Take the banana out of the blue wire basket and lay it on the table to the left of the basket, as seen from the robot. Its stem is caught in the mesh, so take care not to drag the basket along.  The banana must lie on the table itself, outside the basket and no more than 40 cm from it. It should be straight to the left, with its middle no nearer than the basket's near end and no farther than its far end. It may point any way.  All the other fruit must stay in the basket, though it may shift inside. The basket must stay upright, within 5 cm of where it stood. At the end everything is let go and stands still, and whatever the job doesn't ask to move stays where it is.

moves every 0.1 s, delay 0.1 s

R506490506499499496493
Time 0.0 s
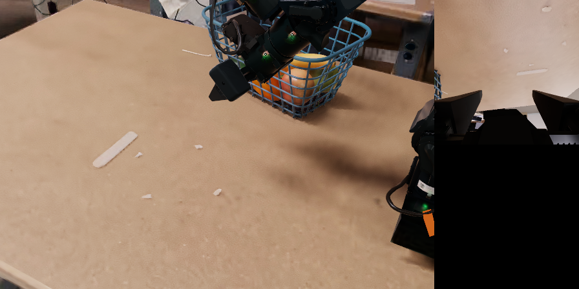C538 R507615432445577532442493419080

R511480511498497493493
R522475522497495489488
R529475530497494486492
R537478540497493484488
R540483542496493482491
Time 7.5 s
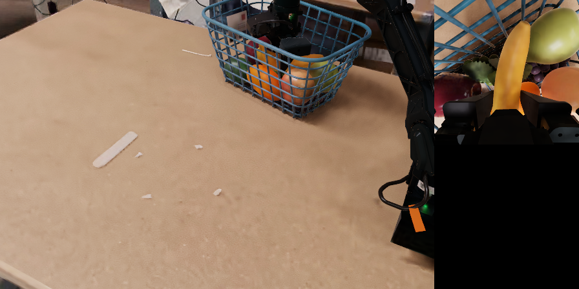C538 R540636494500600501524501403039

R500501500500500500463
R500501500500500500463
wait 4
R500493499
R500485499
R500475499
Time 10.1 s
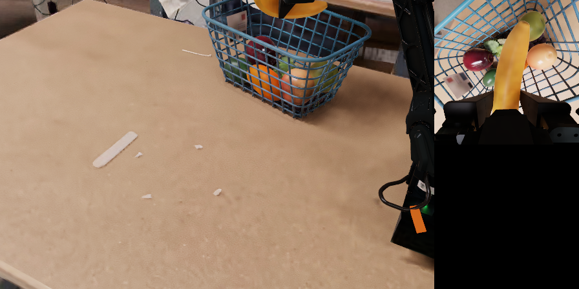C538 R533600484493599514523515404038

R469494454
R466496449
R465503448
R465509449
R468524455
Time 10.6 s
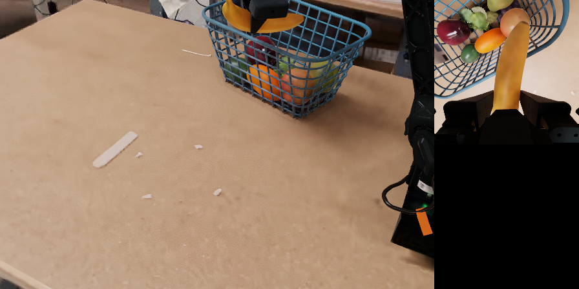C538 R515600459493599514523516404038

R471535459
R480549471
R486557481
R492559491
R494558494
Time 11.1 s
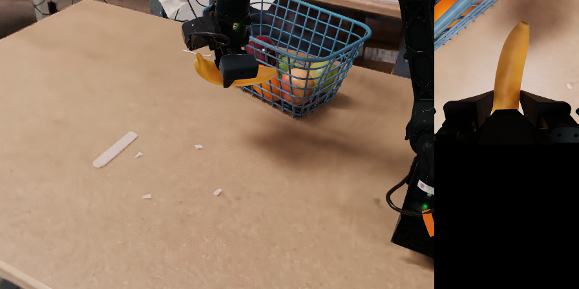C538 R506624445494599515524516404038

R497551498
R498545499
R499535500
R500530501
R500521501
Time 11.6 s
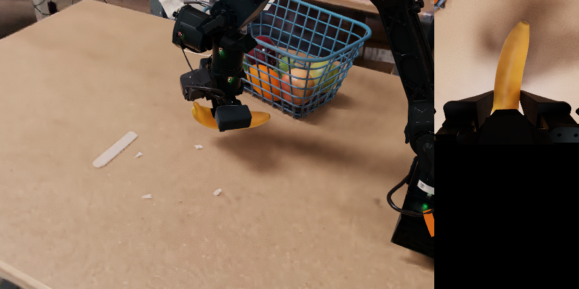C538 R505645445494599515523516404038

R500516500
R499507500
R500502500
hold
hold
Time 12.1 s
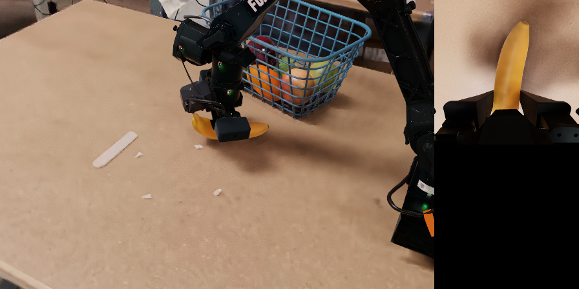C538 R505649445494599515523516404038

R499499500500500501520
R500500500500500501520
R500500500500500500517
hold
hold
hold
